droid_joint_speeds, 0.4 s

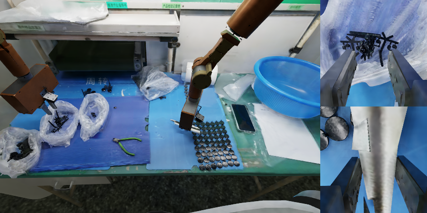R joints 39 91 -54 -104 -40 -27 13, 462 -198 50, -7 1 -100, -84 54 6, 23. L joints -56 52 71 -108 45 -44 -113, 567 328 132, 1 0 -100, -96 29 -1, 22. Base. Head -10 48. Camera 119 -9 582, 66 -13 -74, -17 -98 2

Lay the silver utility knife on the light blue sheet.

[0.05, 0.22, 0.40, -0.15, -0.56, -0.05, 0.04, 1.00, 0.00, 0.00, 0.00, 0.00, 0.00, 0.00, 0.00, 0.74, 0.000, 0.000, 0.000, 0.00, 0.00]
